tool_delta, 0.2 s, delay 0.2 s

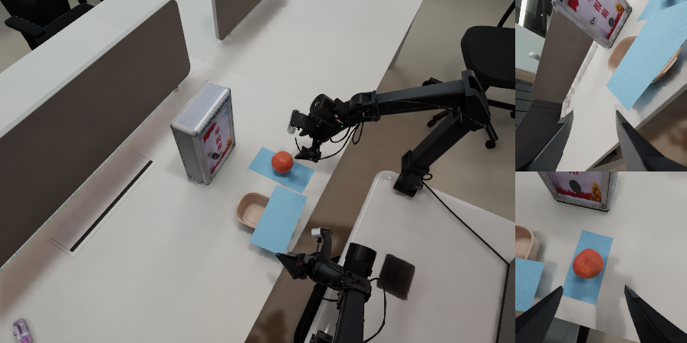R 134 836 622, -54 83 13, 23 -1 97, 88. L 74 833 269, -80 33 49, 52 80 31, 62. Camera 956, 0 85 53, 100 0 0

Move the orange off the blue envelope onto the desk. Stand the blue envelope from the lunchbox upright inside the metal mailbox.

R502489516504487496500 L521558509495485551484
